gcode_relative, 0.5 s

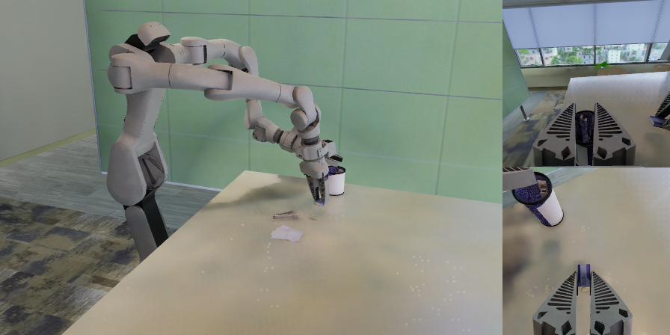R 589 103 62, 13 23 -96, 86 -51 0, 30. L 596 332 132, 96 -12 -26, -13 -99 -3, 44. Camera 967 -1668 838, -32 88 -34, 94 34 0

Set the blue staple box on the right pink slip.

T1 G91 G1 X-7.5 Y-33.3 Z1.7 A-0.2 B0.2 C5.3 S26.5
T2 G91 G1 X-2.4 Y0.9 Z1.3 A0.0 B0.0 C0.0 S103.7
